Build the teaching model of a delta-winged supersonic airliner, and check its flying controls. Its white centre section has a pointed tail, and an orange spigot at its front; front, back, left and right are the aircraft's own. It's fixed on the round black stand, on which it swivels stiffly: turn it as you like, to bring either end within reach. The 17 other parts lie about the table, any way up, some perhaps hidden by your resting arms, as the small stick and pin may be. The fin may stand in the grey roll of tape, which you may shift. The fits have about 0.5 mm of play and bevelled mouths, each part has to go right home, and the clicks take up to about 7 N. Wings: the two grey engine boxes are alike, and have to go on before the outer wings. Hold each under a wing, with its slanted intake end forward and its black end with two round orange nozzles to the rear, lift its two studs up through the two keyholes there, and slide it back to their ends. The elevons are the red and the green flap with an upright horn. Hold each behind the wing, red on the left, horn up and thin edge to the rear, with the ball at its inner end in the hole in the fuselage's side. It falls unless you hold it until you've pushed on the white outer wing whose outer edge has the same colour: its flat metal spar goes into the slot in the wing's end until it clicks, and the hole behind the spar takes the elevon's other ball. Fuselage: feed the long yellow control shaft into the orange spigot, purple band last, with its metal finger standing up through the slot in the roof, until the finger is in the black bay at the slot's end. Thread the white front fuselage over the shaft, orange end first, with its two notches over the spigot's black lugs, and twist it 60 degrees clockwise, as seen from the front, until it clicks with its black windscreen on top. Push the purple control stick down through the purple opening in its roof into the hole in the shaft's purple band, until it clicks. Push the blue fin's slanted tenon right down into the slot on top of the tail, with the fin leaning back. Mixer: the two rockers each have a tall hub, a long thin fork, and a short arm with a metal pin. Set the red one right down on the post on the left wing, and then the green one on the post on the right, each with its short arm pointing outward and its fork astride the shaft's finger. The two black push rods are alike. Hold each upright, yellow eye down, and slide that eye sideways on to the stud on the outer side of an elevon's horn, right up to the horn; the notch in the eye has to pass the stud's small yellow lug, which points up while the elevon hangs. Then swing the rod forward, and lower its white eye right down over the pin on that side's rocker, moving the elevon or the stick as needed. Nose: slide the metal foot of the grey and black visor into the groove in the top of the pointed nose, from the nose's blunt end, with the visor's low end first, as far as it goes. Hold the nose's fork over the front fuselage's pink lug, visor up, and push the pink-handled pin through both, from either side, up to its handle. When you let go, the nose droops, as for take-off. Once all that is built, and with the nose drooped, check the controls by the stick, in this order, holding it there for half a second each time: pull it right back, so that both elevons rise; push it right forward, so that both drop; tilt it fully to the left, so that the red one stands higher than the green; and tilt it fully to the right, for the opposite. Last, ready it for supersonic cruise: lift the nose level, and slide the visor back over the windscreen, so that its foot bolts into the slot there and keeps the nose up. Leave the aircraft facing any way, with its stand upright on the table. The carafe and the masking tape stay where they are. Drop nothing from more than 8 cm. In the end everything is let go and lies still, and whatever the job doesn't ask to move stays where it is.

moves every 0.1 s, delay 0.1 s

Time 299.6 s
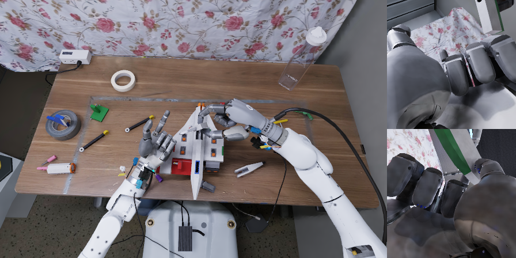C565 R509644317411539477536531412011e611657229 L473650329547414522552547572060e410677196

R527541507471495482491 L458499528512488531500
R528539506470496482491 L458499528512488531500
R529537505469499484491 L457498528511488531500
R530534504469501485491 L456498528511488531500
R531534502468502487491 L455498527510489531500
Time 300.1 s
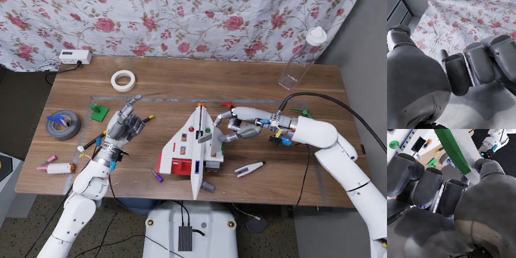C565 R523663318424540449542470414011e618644234 L453651342583447520508546588060e397670205

R531533502468504488491 L455498528509489530500
R531533501468506489491 L459497525508490528500
R531531500468507490491 L463496522507492525500
R531531499468509490491 L469497518505494520500
R530530499469511491491 L474497515503494517500
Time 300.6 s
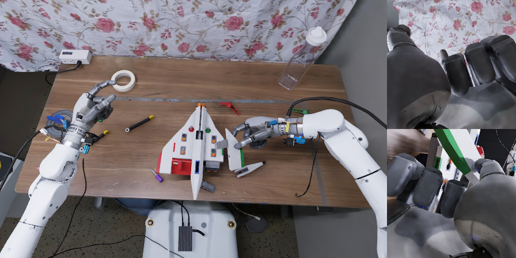C565 R539680318423520439524421444011e618639240 L435651353595486529477531592060e388662211

R527530498469512491491 L482497510502496512500
R526530497470513491491 L488497507502497508500
R521527497473513492491 L494499504501499504500
R517525498476512493491 L497499502
R505521498483509495491
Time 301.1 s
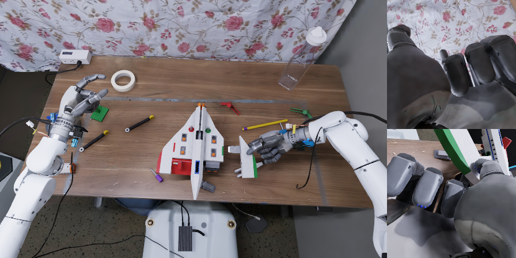C565 R551694316413504452503401487011e617638245 L430651357595498533469525592060e385658213

R496517499488506496491e496497510
R490511499494503498491e497497508
R489508500
R492504500
R496502499
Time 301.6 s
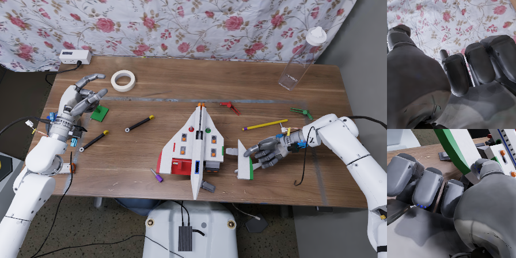C565 R548699316410503456499400496011e615638248 L430651357595497532469525592060e385657214

R500501499
hold
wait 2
L497506504498498503483
L494512508496497507483
L489521515492495512492
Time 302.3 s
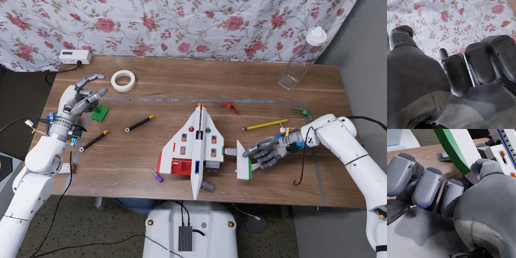C565 R548699316410502456499400497011e615638249 L428653358594502534466526590044e384655215

L485527519489494516500
L480533523487492521500
L477537525486490525500
L475539524485488527500
L475539522485488527500
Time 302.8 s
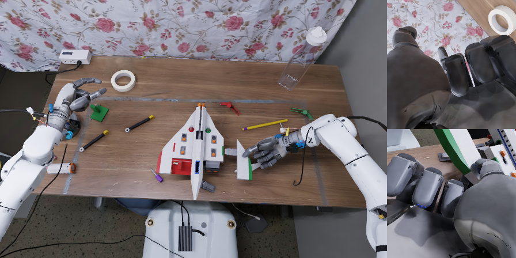C565 R548700316410502456499400497011e615638249 L416672369578545544441528575044e380646223

L475538518486487526500
L474537517487486525500
L475536514487486525500
L476536512487486525500
L479533510488486524500
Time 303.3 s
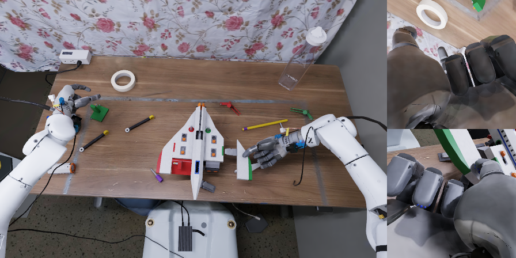C565 R548699316410502456499400497011e615638249 L399693376534584543414509551044e384645240

L480533508489486523500
L484531506490489521500
L487529504490491519500
L492527504494495512500
L497527505497498507500
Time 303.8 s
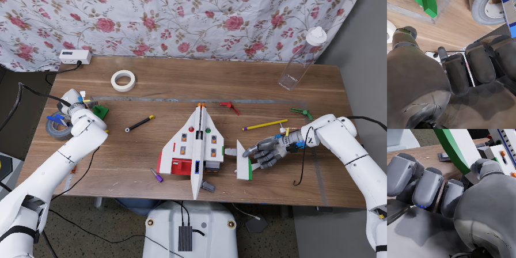C565 R548699316410502456499400497011e615638249 L391708378497595531407485534044e396651257

L497522503498499503500
L499517502
L499506502
hold
hold
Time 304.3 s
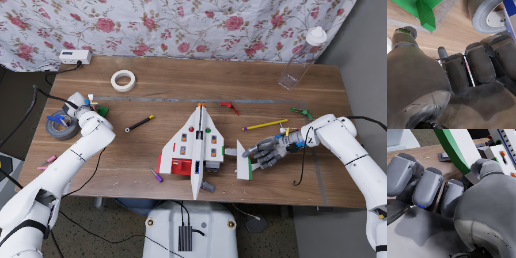C565 R548700316410502456499400497011e615638249 L390715379494595529407484534044e400653260

hold
L499507502501500501500
L497515504502500502500
L497524503
L497529503
L497523503
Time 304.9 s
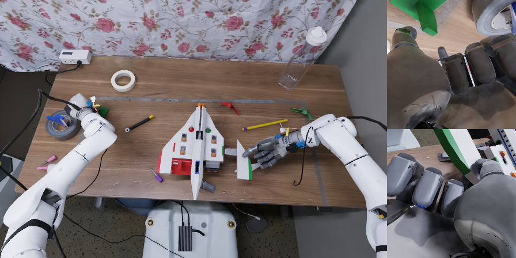C565 R548700316410502456499400497011e615638249 L389722382493595532408482534044e403655261

L498516502
L498505502500500501460
L500501501500501500460
L500500501500500500481
L500501500500500500481
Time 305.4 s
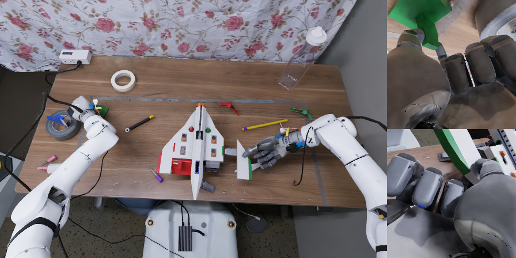C565 R548700316410502456499400497011e615638249 L388725382492595531408481534022e405656262

L501501500500500500481
L500498499
L500494499
L500485499
L500477500
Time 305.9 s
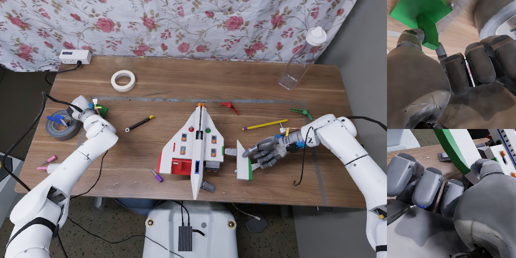C565 R548700316410502456499400497011e615638249 L388724382492595530408482534022e404655262

L500472502
L500472503
L501483502
L500492502e496493502
L500498501e498495502
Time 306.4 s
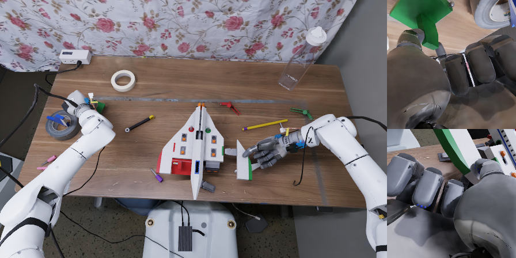C565 R548700316410502456499400497011e615638249 L388715382493595531408482534022e401652261

L499496502
L500496503
L499497502
hold
hold
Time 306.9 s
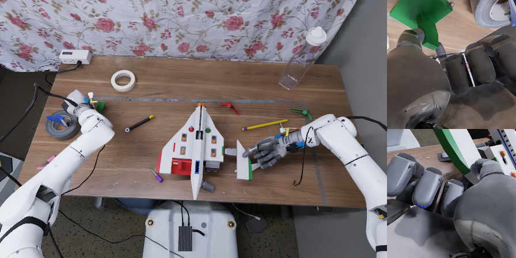C565 R548700316410502456499400497011e615638249 L388714382492595531408481534022e400651262

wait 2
L503500501500501500490e500500500
L514498503500504500490e500501499
L530495506500508499490e500502498
L546492507500512498490e501503498
L559491505499515498490e501505497
L571489501499518498490e501505496
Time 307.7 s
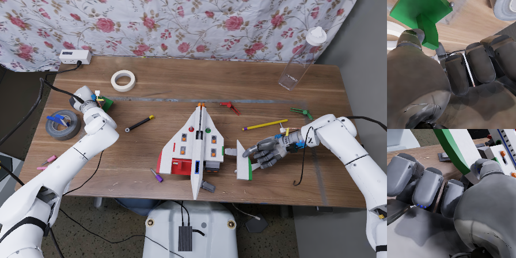C565 R548700316410502456499400497011e615638249 L403710385498595532414482547022e400652261

L579485496499520497490e501506496
L584482490498521498490e501506495
L585478484499521498490e502506496
L586475477499521498490e502506496
L582473470499520498490e502507495
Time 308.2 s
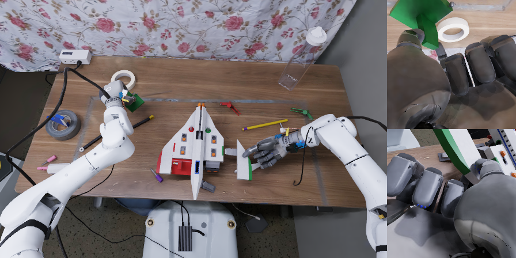C565 R548700316410502456499400497011e615638249 L443699381511595529435484575022e401654260

L577471465500519498490e502507495
L570470461500517498490e501506495
L561472459500516499490e501506495
L552473459501514499490e501505495
L543476462500512498490e501505496
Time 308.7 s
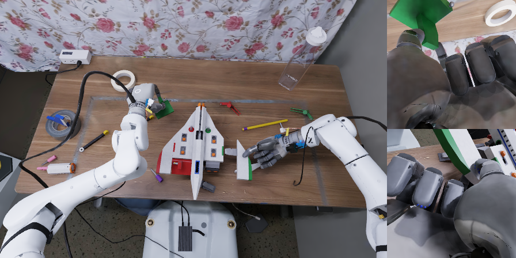C565 R548700316410502456499400497011e615638249 L474683363520594526459484590022e401657258

L533481467500509498490e501504497
L523485475500506499490e501503497
L514491484500504499490e501502498
L507498492e500501498
L502500497
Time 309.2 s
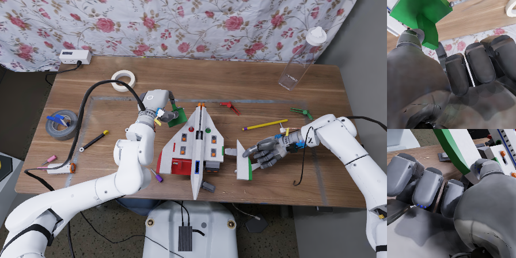C565 R548700316410502456499400497011e615638249 L484676352524594524468484593022e402658257

hold
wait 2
L512498491500503499490e504504500
L531493477500507499490e511511500
L537492472499508499490e515513500
L525498481499506499490e509508500
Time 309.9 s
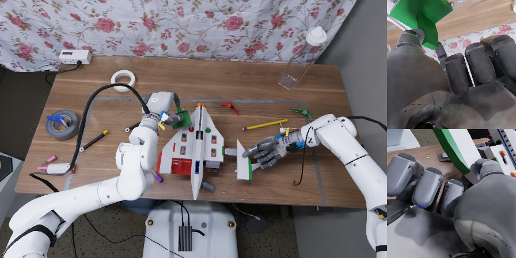C565 R548700316410502456499400497011e615638249 L492673346526594523474484595022e403660256

L508502493
hold
hold
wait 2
L511502490499503499490e505505498
L535505466497510499490e514517491
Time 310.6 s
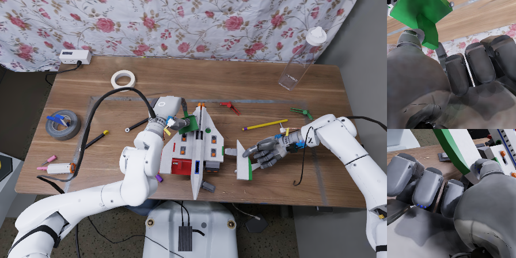C565 R548700316410502456499400497011e615638249 L497674342527594521479485596022e408665254

L557507438495517499490e525530482
L563507422494519499490e532536474
L551505426494516500490e531533472
L531504448495511500490e522522479
L513502476497505499490e509510489
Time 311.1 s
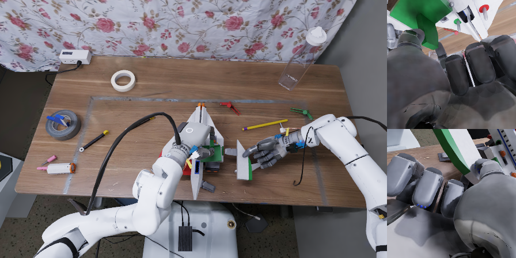C565 R548700316410502456499400497011e615638249 L519675313530595508503491600022e416674247

L502501495
hold
hold
hold
L503508491500502502490e502505491
L508524473499505504490e503512474
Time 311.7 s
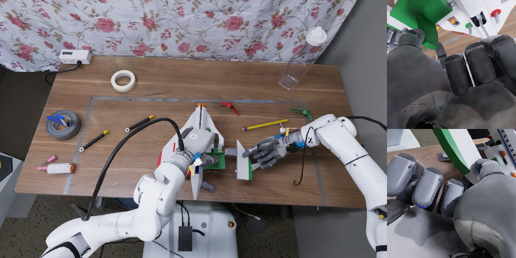C565 R548700316410502456499400497011e615638249 L519676312530595508504491599022e418677243

L510530465497507504490e503514468
L507521475496504502490e502508479
L502507492
hold
hold
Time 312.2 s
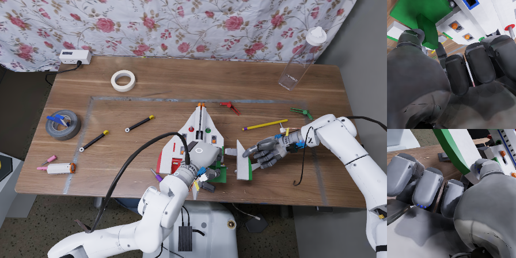C565 R548700316410502456499400497011e615638249 L522683303527596504510494599022e419680236

hold
L500505503
L501510507500501501490
L500513511
L498513514
L498509513
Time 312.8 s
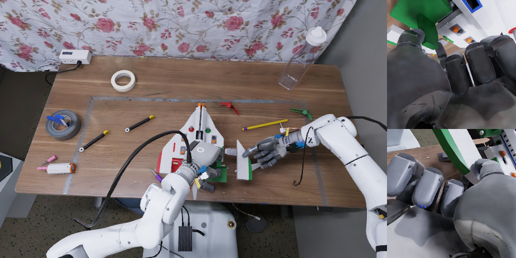C565 R548700316410502456499400497011e615638249 L523688306527596503511494599022e418680236

L498508510
L499504506
L498502503
L499500502
hold
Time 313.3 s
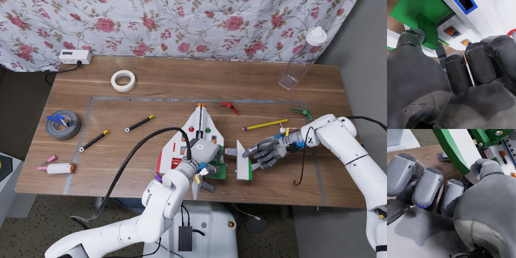C565 R548700316410502456499400497011e615638249 L522690308526596503511494599022e417679236

hold
L499499502500500499490
L498499503500501498490
L496499503
L495499501
L497499500
L497499500
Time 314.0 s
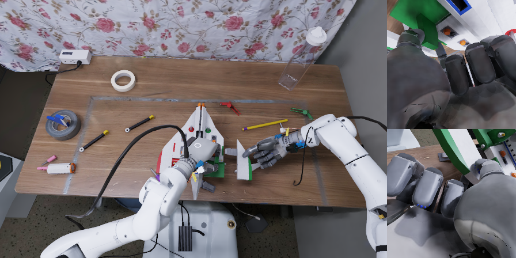C565 R548700316410502456499400497011e615638249 L521690309528596503511494599022e415678235

L496499500
L496499500
L498499500
hold
hold
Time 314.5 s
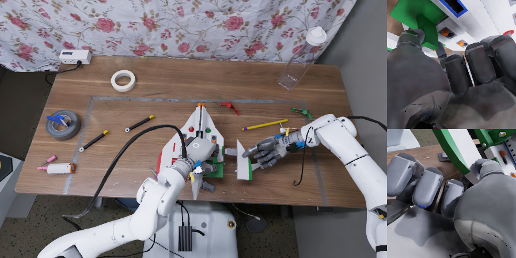C565 R548700316410502456499400497011e614638249 L520689309528596503511494599022e414678235

hold
R500500500499500498492
R500501499499500496492
R499500500499499496492
R500501500498499495492
R498500500499500497492e501491505
R496499500e502491503
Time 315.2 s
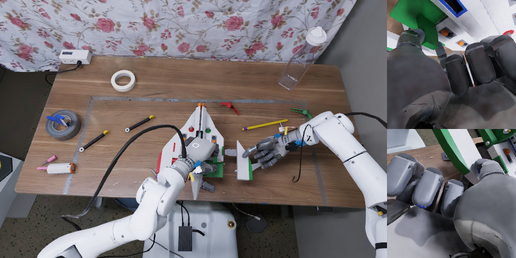C565 R547700316410506456494400499011e614637250 L520689309528596503511494599022e414678235

R499501500
R499501501
R497500500
R496501500
R494500500
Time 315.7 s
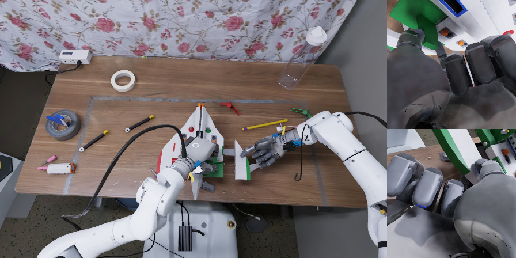C565 R546700316411507456493400499011e614635251 L520689309528596503511494599022e414678235

R493500500e500495504
R494499500e500494504
R497500500
R495500501
R494500500
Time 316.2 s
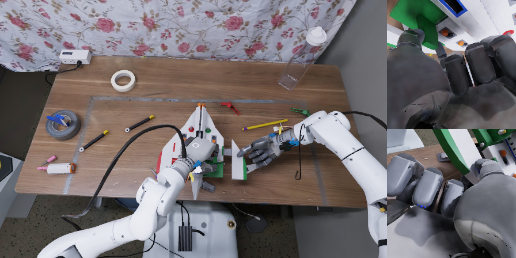C565 R543700316411507456493400499011e614634252 L520689309528596503511494599022e414678235

R493500500
R492500500
R493500500
R493500500
R493500500
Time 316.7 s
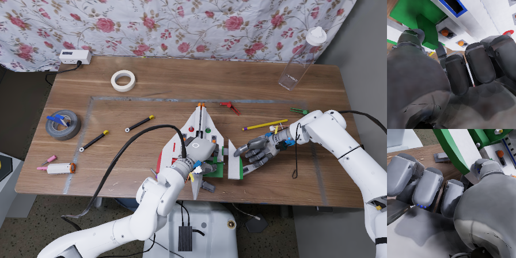C565 R539700316411507456492400499011e613635253 L520689309528596503511494599022e414678235

R494500499e500495503
R495500499e501494503
R497500499
R496500499
R495500499
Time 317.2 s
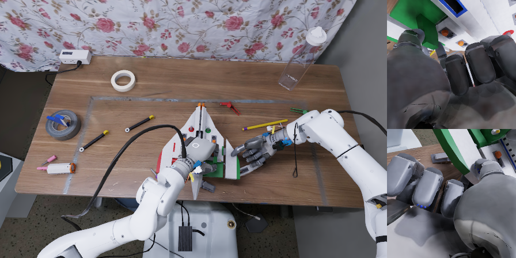C565 R537700317410507456492400499011e613634254 L520689309528596503511494599022e414678235

R494500500
R494500500
R494500499
R493500499
R494500498e500495503
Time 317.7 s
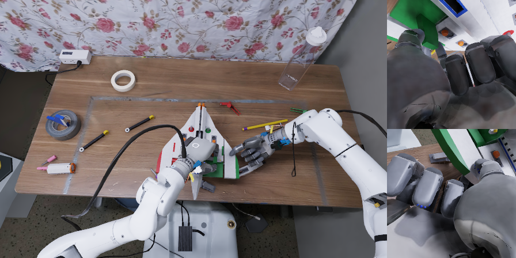C565 R536700317410508457492400499011e613634255 L520689309528596503511494599022e414678235

R500500500
R500500500500500500492
hold
hold
hold
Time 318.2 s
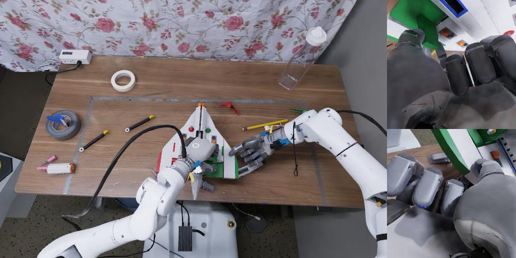C565 R536700317410507457492400499010e613633255 L520689309528596503511494599021e414678235

hold
L500500500500500500514
L500500500500500500514
L500500500500500500513
hold
hold
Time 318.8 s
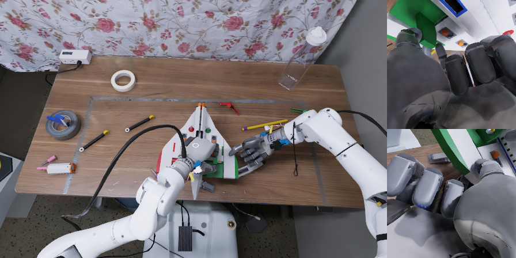C565 R535700317410507457492400499010e613633255 L520689309528596503511494599030e414678235

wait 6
R499500500
R497500500
R497500500
R498500500
hold
hold
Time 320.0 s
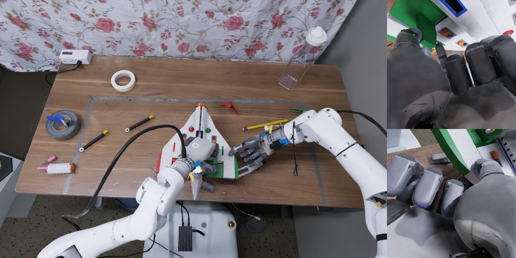C565 R535700317410507457492400500010e613633255 L520689309528596503511494599030e414678235

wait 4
R498500500
R497500500
R497500500
R498500500
R498500500
R498500500
R498500500
R498500500
R498500500
R498500500
R498500500
R497499500
R497499500
R497500500
R498500500
R498499500
R497499500
R497500500
R498500500
R498499500
R497499500500500500515
R497500500500500500515
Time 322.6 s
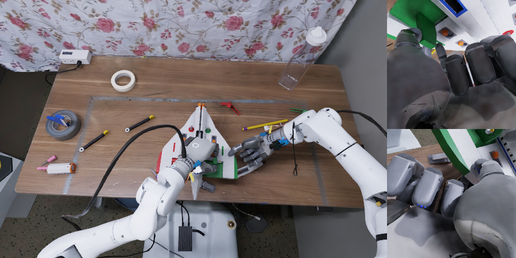C565 R535700317410508457491400500010e613633255 L520689309528596503511494599030e414678235

R498500500501500501512
R500500499
R502501499
hold
hold
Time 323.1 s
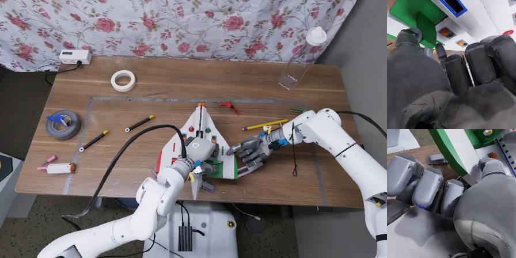C565 R534700317410507457492400499020e613633255 L520689309528596503511494599030e414678235

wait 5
R508499504 L497491500
R517498509 L494482500
R525499513501499499500 L490470503
R527498515503499499500 L486464506501499498500
R519498514513494497500 L473465518499497494500
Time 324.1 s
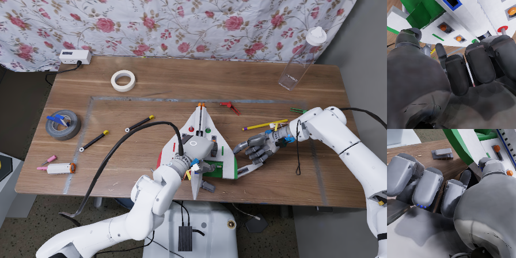C565 R543699321411509456492400497020e614631255 L516681308529596501512495599030e411676236

R512499513521490495500 L461470528497494492500
R504498510527487494478 L445473541498490489500
R501499509530486493478 L441476543498490486500
R499499506530485492500 L432480546498488484500
R498498504529485491500 L429482545497487481500
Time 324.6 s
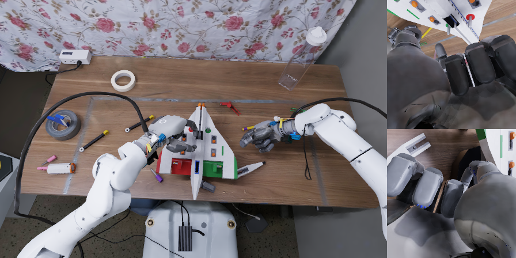C565 R547699328424543451485415449000e618627248 L496668324550587497502502600030e404673231

R497497503530485491500 L427483543497486477500
R496497502530486491500 L426484541497486475500
R494497499529486490500 L426485537498485472500
R493497498529486490500 L426485535499484469500
R492495496529486490500e508495475 L429486531499484468500
